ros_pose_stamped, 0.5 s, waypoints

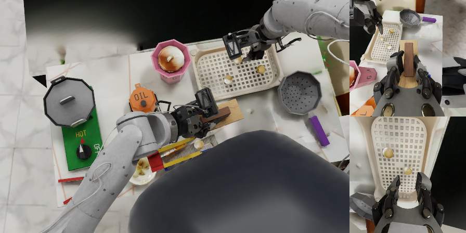R 453 -358 61, 6 34 -94, 99 -17 0, 42. L 300 -161 152, -8 -86 -50, -100 10 -1, 24. Camera 181 19 1011, 19 -9 -98, -44 -90 0
right_pose: {position: {x: 0.4531, y: -0.3578, z: 0.0610}, orientation: {x: -0.754, y: -0.634, z: -0.135, w: 0.112}}
right_gripper: {position: 0.0420}
left_pose: {position: {x: 0.3004, y: -0.1613, z: 0.1523}, orientation: {x: 0.582, y: -0.644, z: 0.338, w: 0.366}}
left_gripper: {position: 0.0239}

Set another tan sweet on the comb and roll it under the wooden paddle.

right_pose: {position: {x: 0.4555, y: -0.3536, z: 0.0202}, orientation: {x: -0.754, y: -0.635, z: -0.132, w: 0.109}}
right_gripper: {position: 0.0403}
left_pose: {position: {x: 0.2736, y: -0.1642, z: 0.1512}, orientation: {x: 0.579, y: -0.643, z: 0.337, w: 0.371}}
left_gripper: {position: 0.0001}
